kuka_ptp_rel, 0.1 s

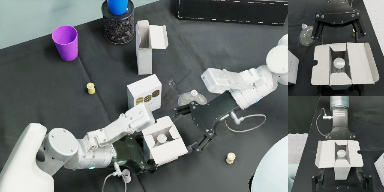R joints 62 49 -90 -85 48 -4 45, 395 -30 94, -3 86 -51, 100 3 -1, 70. L joints -38 39 56 -85 -18 14 -55, 395 41 48, 2 -76 -64, -100 -3 0, 36. Camera 6 207 961, 50 -19 -85, -36 -93 0

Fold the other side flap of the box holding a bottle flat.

R: PTP_REL {A1 0.72, A2 0.56, A3 0.37, A4 -1.15, A5 0.44, A6 1.08, A7 0.09}
L: GRIP(33.0)
